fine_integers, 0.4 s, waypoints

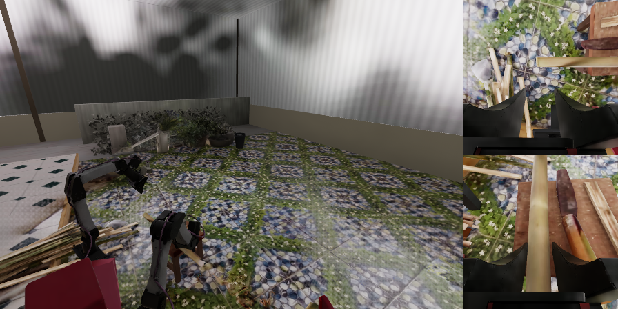R 335 -23 291, 7 96 -29, 100 -7 -1, 38. L 344 331 498, 55 2 -84, -10 -99 -9, 45. Camera -270 -903 1171, 75 58 -33, 61 -79 0
33463,-2289,29124,-14846,-13738,-10933,3840,34364,33098,49794,-29459,1944,-8781,4505

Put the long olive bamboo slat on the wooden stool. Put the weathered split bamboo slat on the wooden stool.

32839,-1860,27625,-14844,-13827,-10708,0,34305,33163,49672,-29446,1892,-8719,4596
